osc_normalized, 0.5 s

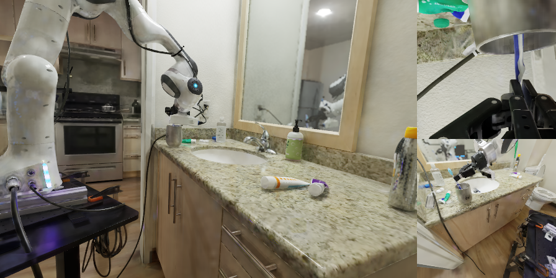R 621 27 154, 45 79 -42, -83 54 12, 8. Camera -214 -825 214, 80 59 -14, 60 -80 5

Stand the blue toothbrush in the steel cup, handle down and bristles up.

[-0.003, 0.000, 0.000, 0.000, 0.000, 0.000, 1.00]
